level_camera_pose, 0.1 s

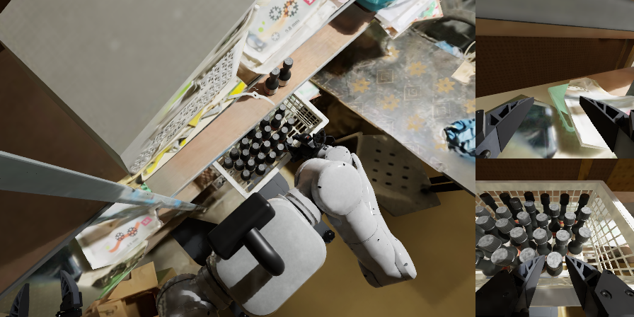R 219 1053 273, -48 72 50, 72 0 69, 36. L -439 657 -158, -34 26 90, 94 1 35, 90. Camera 858, 0 98 19, 100 0 0
R555763318452572550572500569036 L390664211466526590594501535090

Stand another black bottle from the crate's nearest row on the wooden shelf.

R555763318452572550572500569013
